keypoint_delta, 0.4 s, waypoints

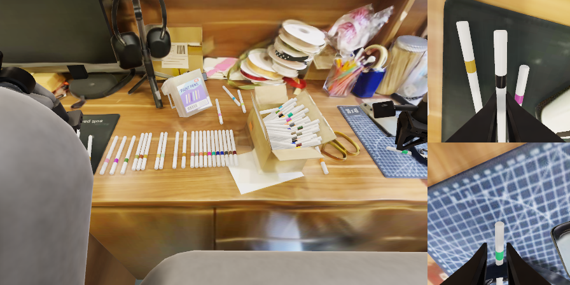R 503 409 394, -1 100 -1, 37 2 93, 19. L -372 407 383, 0 100 -2, -96 -1 -29, 8. Base. Camera 441, 0 71 70, 100 0 0

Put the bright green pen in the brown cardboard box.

R501505499497499495501499503 L501507501509500503493500498 B500500500
